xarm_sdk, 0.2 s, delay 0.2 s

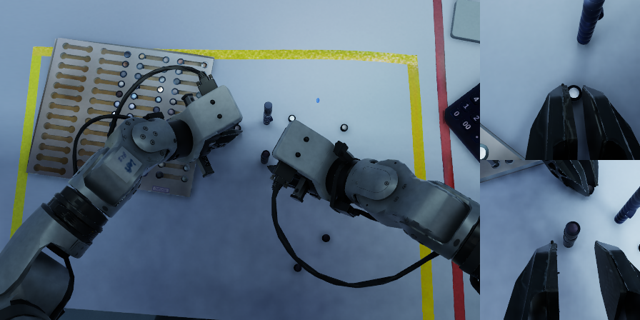R 278 -34 52, 32 64 -70, 89 -45 0, 24. L 329 30 13, 33 -63 -70, -88 -47 1, 9. Camera 155 -1 689, 19 3 -98, 3 -100 -3
right.set_servo_cartesian([278.3, -33.9, 52.3, -179.6, -45.9, 62.9])
right.set_gripper_position(261)
left.set_servo_cartesian([329.3, 30.4, 13.0, 179.3, -45.5, -61.7])
left.set_gripper_position(93)

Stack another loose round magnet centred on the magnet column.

right.set_servo_cartesian([259.6, -51.2, 51.8, -179.2, -46.5, 62.9])
right.set_gripper_position(269)
left.set_servo_cartesian([320.2, 26.7, 33.6, 179.0, -46.7, -61.2])
left.set_gripper_position(0)
